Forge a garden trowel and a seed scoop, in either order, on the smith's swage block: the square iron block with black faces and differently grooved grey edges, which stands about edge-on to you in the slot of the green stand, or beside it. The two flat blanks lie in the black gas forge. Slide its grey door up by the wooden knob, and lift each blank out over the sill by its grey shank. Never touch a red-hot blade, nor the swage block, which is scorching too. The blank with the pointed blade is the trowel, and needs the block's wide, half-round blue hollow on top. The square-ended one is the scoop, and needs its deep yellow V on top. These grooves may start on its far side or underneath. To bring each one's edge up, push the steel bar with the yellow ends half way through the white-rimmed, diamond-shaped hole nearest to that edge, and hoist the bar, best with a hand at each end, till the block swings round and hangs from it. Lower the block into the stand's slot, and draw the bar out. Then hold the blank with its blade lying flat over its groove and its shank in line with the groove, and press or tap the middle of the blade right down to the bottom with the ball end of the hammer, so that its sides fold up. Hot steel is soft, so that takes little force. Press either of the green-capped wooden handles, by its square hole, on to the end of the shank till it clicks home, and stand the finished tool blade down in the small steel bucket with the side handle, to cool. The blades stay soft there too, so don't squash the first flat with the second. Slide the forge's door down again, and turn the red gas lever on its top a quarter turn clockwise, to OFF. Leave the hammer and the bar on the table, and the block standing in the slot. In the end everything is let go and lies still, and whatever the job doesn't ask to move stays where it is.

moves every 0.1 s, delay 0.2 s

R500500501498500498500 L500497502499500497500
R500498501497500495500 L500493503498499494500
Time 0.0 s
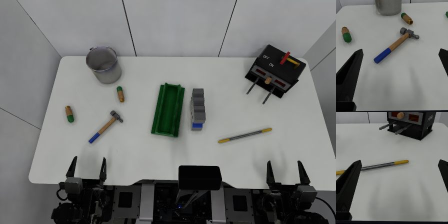C567 R596679281502500600600502498098 L431683286504507600600502496097

R500497503492499491500 L500486507495499490500
R500495504490499488500 L500481510493498486500
R499495505488498486500 L500479514491497483500
R500495505487498486500 L500480517490497482500
R501495506486497486500 L499482520489496483500
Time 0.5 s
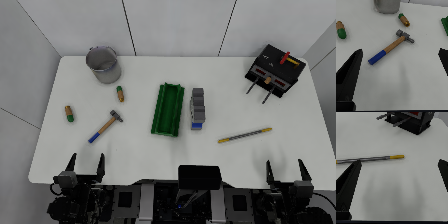C567 R596680282502512599599487499098 L432678288504514599599486498097

R500495507486496486500 L501484522489497483500
R498496508487494486500 L500487525490495483500
R500496508487495486500 L500488527490494483500
R499497508486494486500 L505491528490497483500
R499497509486493487500 L507493529490497483500
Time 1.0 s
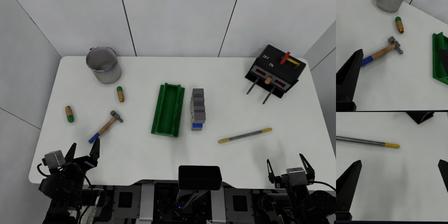C567 R596679284502535594593464512098 L431669298502529596590457511097

R500497510487493487500 L512497529489499483500
R500498510487492487500 L518498530489501483500
R501499510487492488500 L522501530489502483500
R501499511487492489500 L525503529488503483500
R499499512486490491500 L528505528487502483500
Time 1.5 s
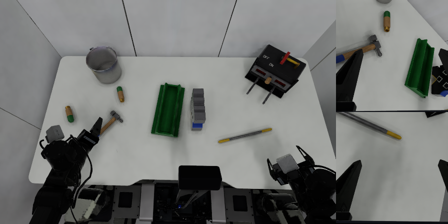C567 R596679288501557582579449534098 L437666311511543590572435523097

R498500513486489492500 L529506528488501483500
R501499509492495495500 L519505517492502491500
R499500509492493496500 L519507515492501492460
R497501509489489495500 L526507518490500487460
R499501510492493497500 L522505514493501491460
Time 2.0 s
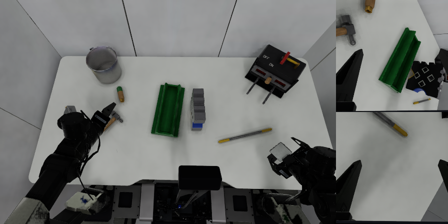C567 R596680292498573569565448556098 L448669322525555580555424535090

R499501510492492497460 L522509514491500491475
R499502511490489496460 L528510515489499488487
R500501511491492498460 L523506512492500491500
R500503511491492499470 L525512510490500492500
R500503511490489499482 L530513510488499489500
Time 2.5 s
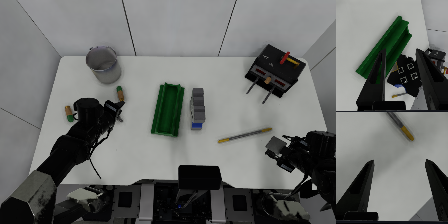C567 R595681295493583555550456574060 L460672329535561571540422547039

R500503511492492499493 L526508508492500492500
R501504512492492500500 L526513507490499493500
R500504512491487500500 L531514506488498490500
R501504512492491501500 L527510505491500492500
R501505512492492502500 L527514503489499493500
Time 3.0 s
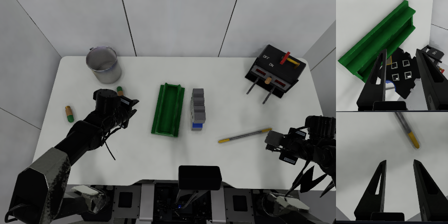C567 R594683299485591539535467588036 L472678333542567561527426562039

R500506512492488502500 L531514502487497491500
R501505512493490502500 L528511500490499493500
R502507512493491503500 L528514498489499495500
R502507513493489505500 L531515496487497493500
R502507513493491504500 L528512496489498494500
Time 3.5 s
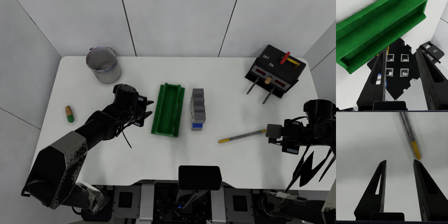C567 R594686303476594523519481596036 L485684333549572549516437576039

R503509513493491505500 L528515494488498495500
R502509513494489507500 L530514492487497494500
R503509512494491506500 L528512492489498495500
R504511513494491507500 L523511492491498496500
R503510513495491508500 L520509493492498496500
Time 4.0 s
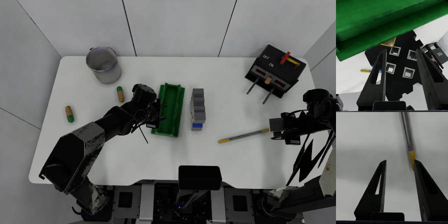C567 R594690308464593507501493600036 L498691330555576536505454588039

R504511512495493507500 L518507493493499497500
R503507508498496504500 L511504496496499498500
R503506508499496504500 L507500498
R502506508499495505500 L504499499499500499500
R503507508498495506500 L504499498
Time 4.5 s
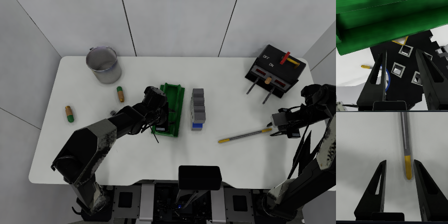C567 R595694312454589495488500599036 L506695327556577529501464593039

R503508507497496505500 L503498499499499499500
R503506507498497504500 L503498499
R502506507499496504500 L502498499
R502506507499496505500 L502498500
R502505506499498504500 L501498500
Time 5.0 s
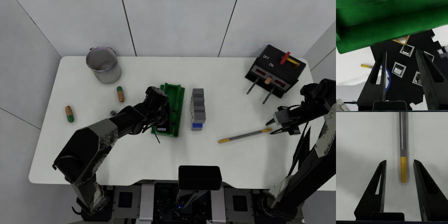C567 R596696314447584488480502598036 L507695327557577528501465594039

R502503504 L501498500
R501501502 L501498500
hold
hold
hold
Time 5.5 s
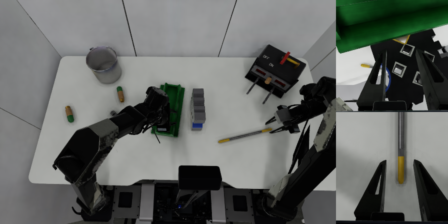C567 R597697315444582485478502597036 L507695327557577528500466594039

hold
R500505501
R500510501
R500519501
R499525500
R499524499
R498519498
R498511498
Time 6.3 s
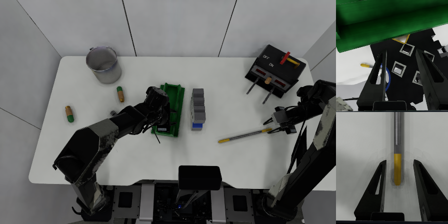C567 R597704317444582487478501598036 L507695327557577528500466594039

R499506498
R499503499
R499502499
R499501499499499500464
R499501499499499500464
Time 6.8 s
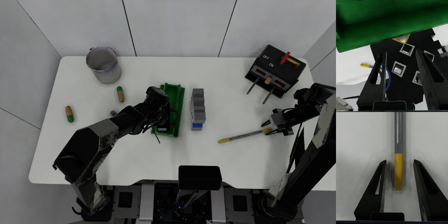C567 R597708316444582487478501598036 L507695327557577528500466594039

R499502499500499500479
R499501499500500500491
R499500499500500500491
R499500499500500500491
R499498499
R500495499
R500487500
R500481500
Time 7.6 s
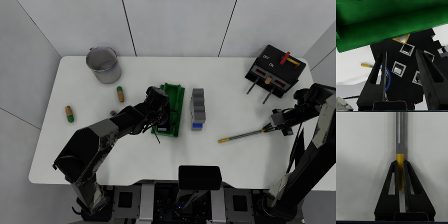C567 R597708316444582486478501597010 L507695327557577528500466594039

R500481502
R500483502
R500489502
R499493502
R499495501
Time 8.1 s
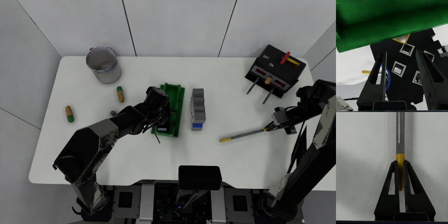C567 R597703316444582485478503597010 L507695327557577528500466594039

R499496500
R500496500
R499496501
R499497501
hold
hold
